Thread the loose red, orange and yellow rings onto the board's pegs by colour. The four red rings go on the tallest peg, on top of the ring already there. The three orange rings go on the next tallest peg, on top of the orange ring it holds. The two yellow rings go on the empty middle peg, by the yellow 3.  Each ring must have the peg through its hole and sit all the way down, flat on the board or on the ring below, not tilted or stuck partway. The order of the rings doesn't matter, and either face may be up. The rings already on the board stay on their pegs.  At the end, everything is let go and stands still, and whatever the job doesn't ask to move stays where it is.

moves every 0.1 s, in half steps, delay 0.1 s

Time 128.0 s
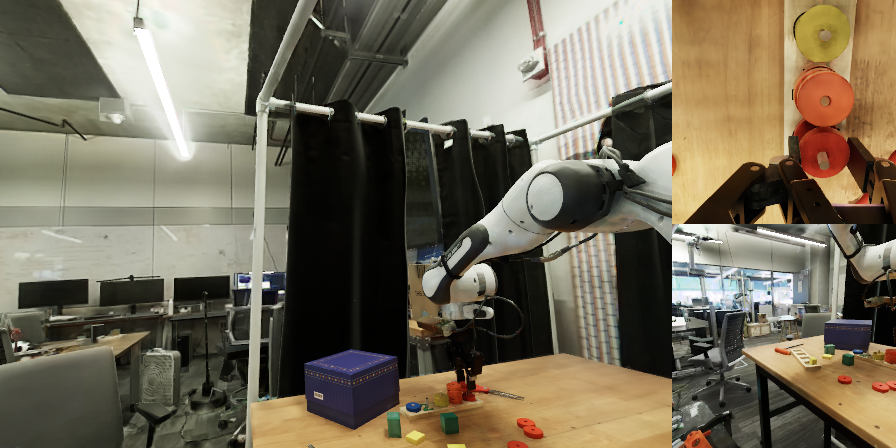C492 R580582483500600499475500597036e599478371

R498520499
R498522499
R498520499
R499520496
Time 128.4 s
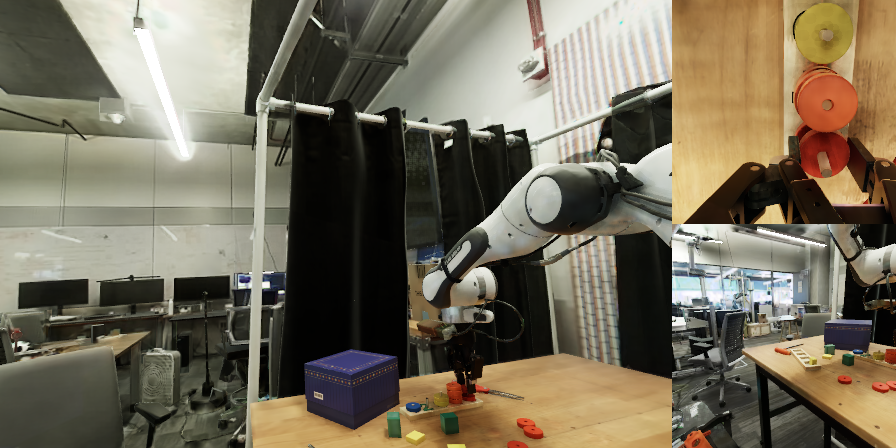C492 R580585483499600499475500597036e599479371

R499522496
R499520496
R499514496
R498512494
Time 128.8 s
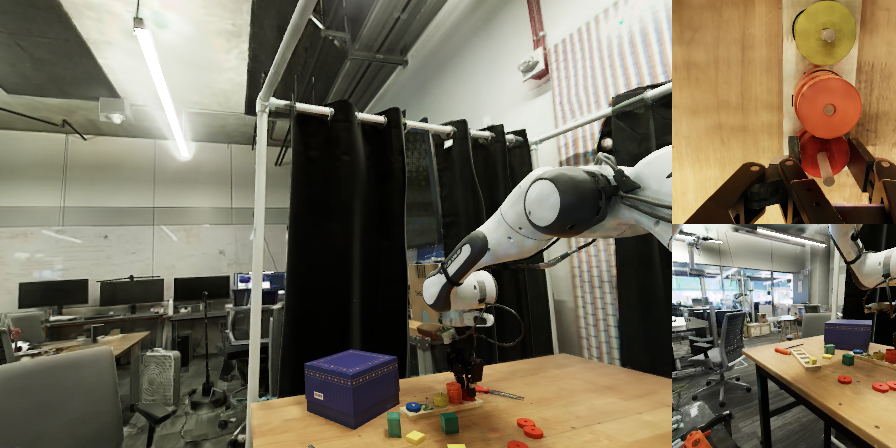C492 R580587484499600500475500597036e599480372

R498512494
R498512494
R498512494
R498512494
R498512494
R498512494
R498504494500500500518
R500496494500500500518
R500482494500500500518
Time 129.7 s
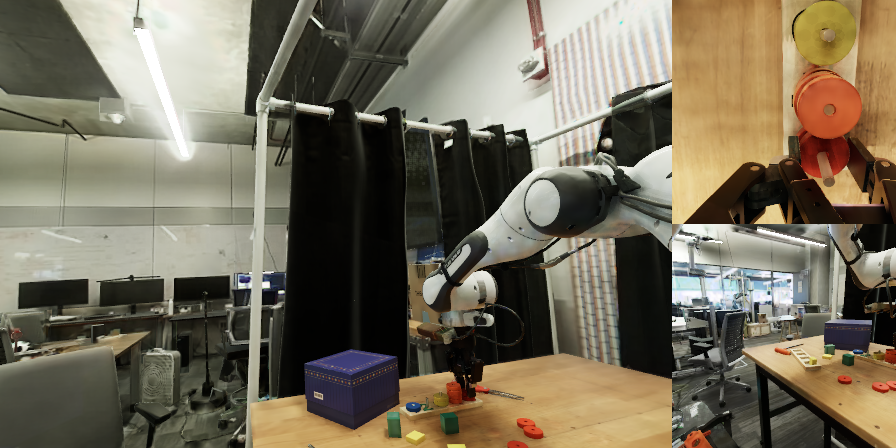C492 R580587484499600500475500597042e599480372

R500466494500500500511
R498434494
R500406494
R502402464
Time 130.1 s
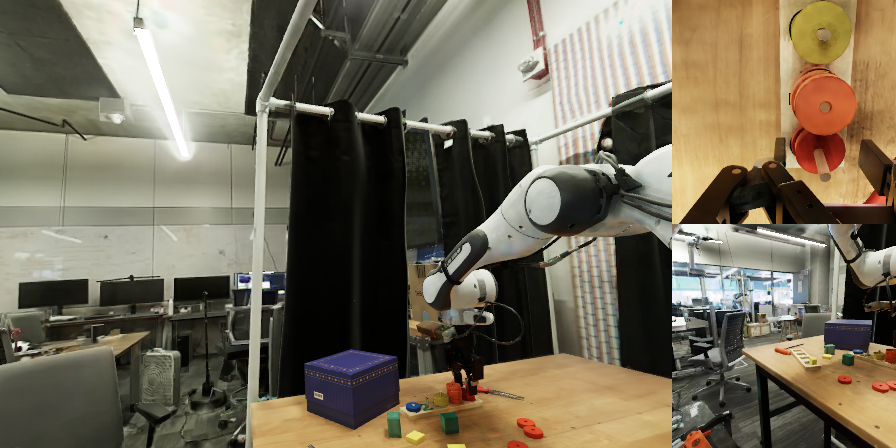C492 R580584484499600501475499597054e599479371

R502410432
R502428411
R504454390
R506470375
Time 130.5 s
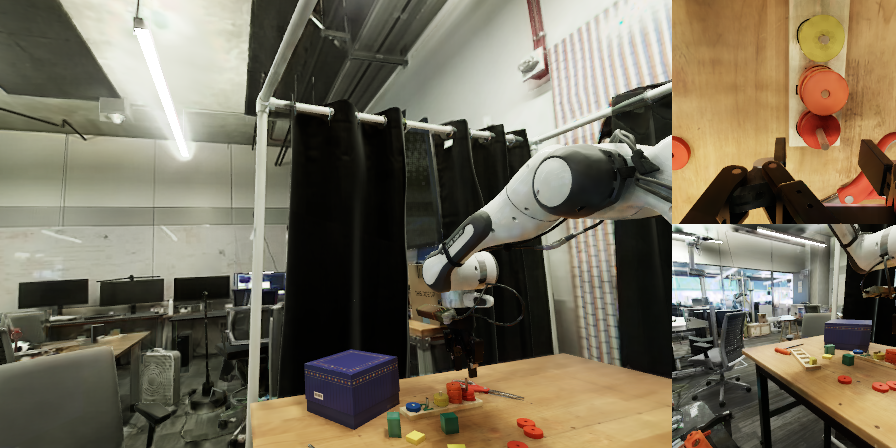C492 R580573479499600501474498597054e600472364

R506482369
R506486396
R504486396
R503486394502500499500
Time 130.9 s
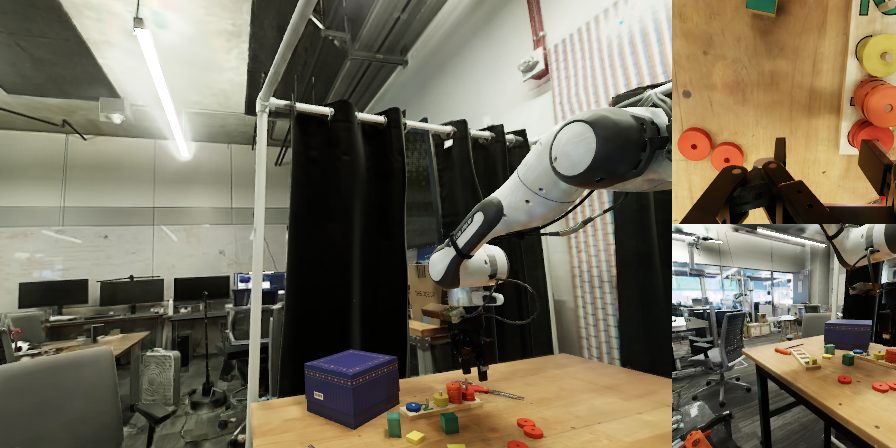C492 R581572465500600499473501596054e601465354

R503486386
R502484405
R504484403
R505486398
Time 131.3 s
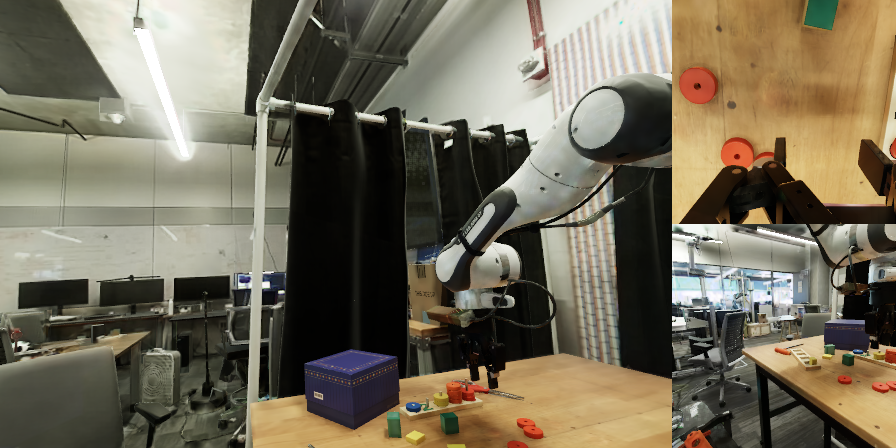C492 R581572453500600499472501596054e602459345

R504492390
R502490410
R502502410
R502512410
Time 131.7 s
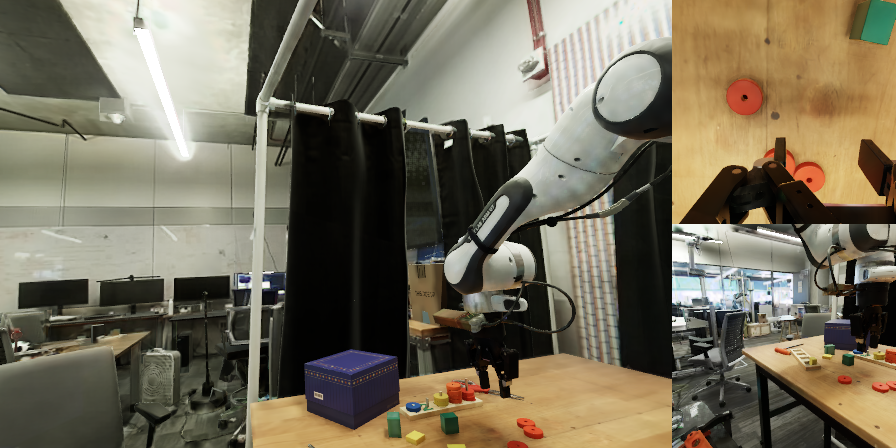C492 R582573443500600499472501596054e603456337

R502520410
R501518422
R500518439
R499518454
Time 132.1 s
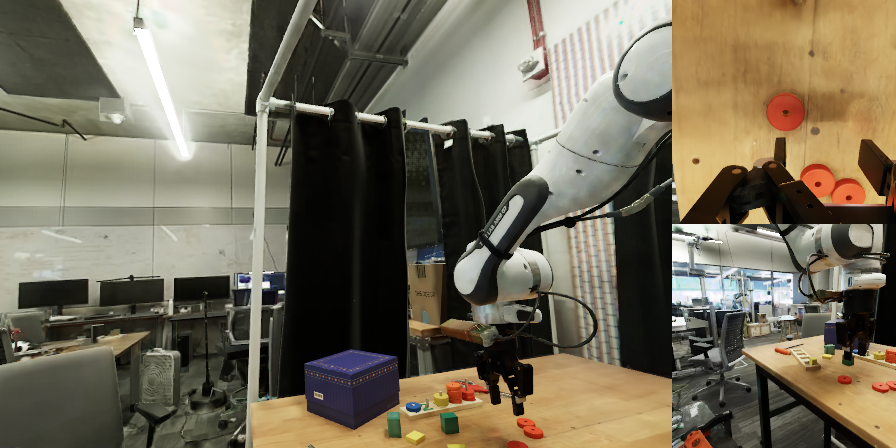C492 R583578432501600499472501596054e603454331

R498520465
R496518472
R496514478
R495506485
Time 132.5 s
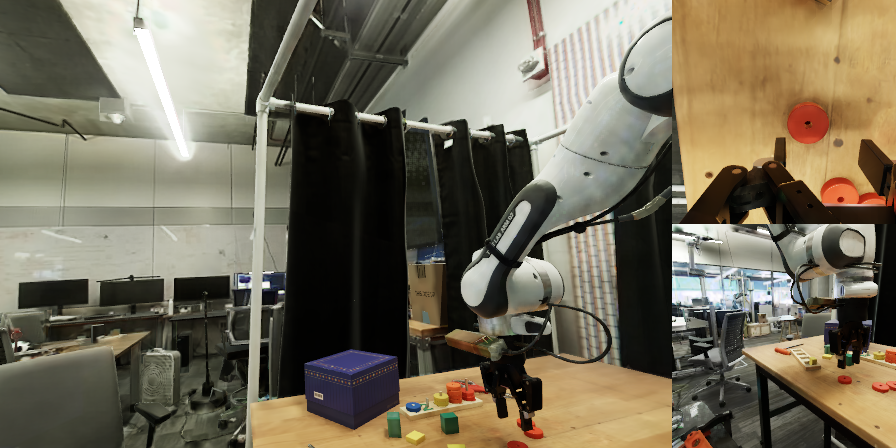C492 R583582428500600499472501596054e604454329

R495504489
R493504492
R494508494501500502500
R494510494
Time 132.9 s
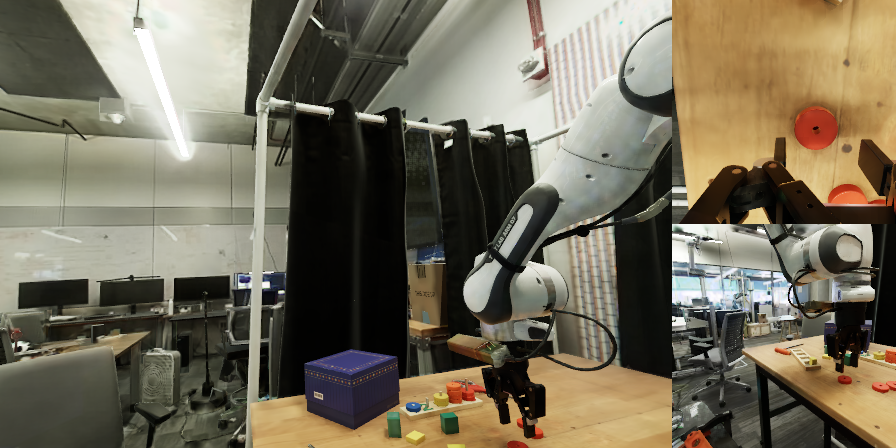C492 R583584426500600500472500596054e604454329

R493508496
R493504498
R494500500
R494498500
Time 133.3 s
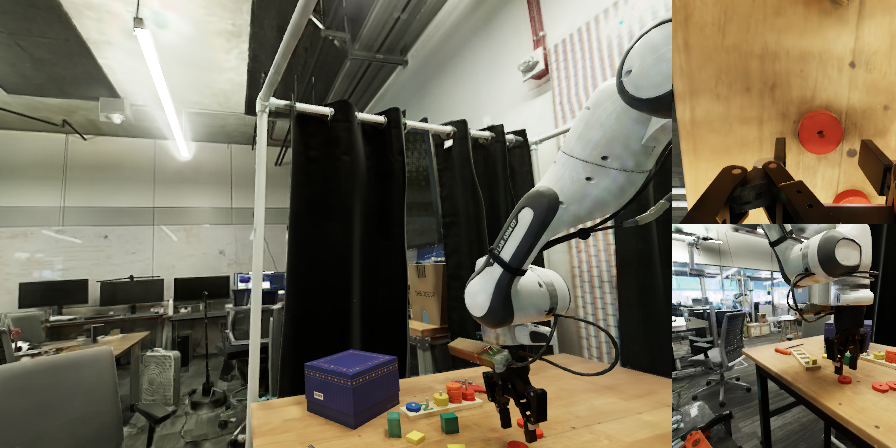C492 R583586426500600500472500596054e603454330

R494496500
R494496500
R496496499
R496496499
R498496499
R500496500
R502496499
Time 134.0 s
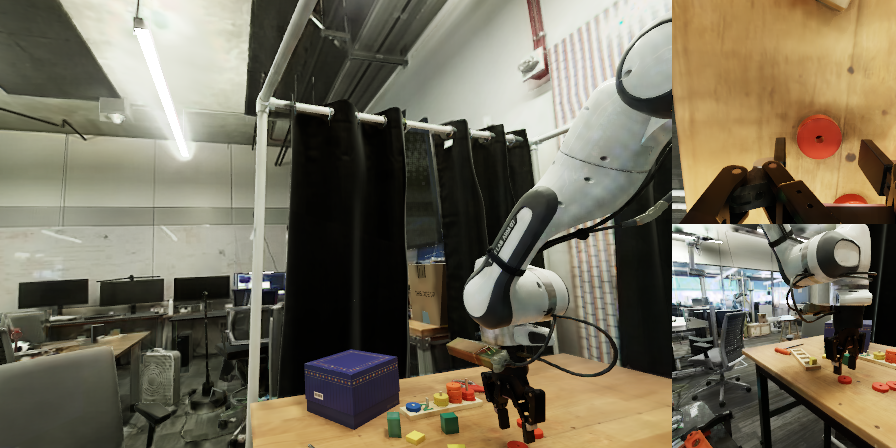C492 R582586426500600500472500596054e603454330

R502496501
R502496501
R502496501
R502496501
R502496501
R502496501
R502496499
R500496500
hold
